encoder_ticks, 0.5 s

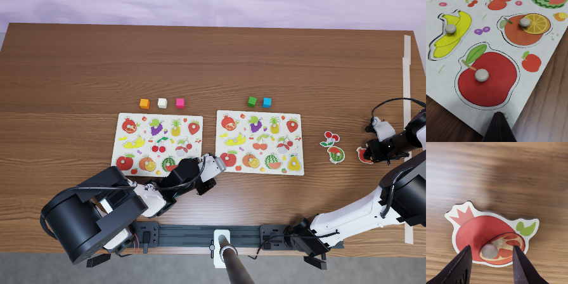R joints -48 118 80 -51 2 -55, 254 -526 21, -1 -2 -100, 14 -99 2, 31. L joints -50 101 14 50 8 6, 204 -21 18, 42 -70 -58, -86 -51 0, 0. Camera 60 0 795, 29 -1 -96, 1 -100 1
1506,3392,2955,1469,2065,1426,31,1479,3193,2211,2612,2144,2120,0

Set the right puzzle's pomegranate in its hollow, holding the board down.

1504,3400,2955,1471,2053,1413,31,1481,3197,2210,2562,2140,2120,0
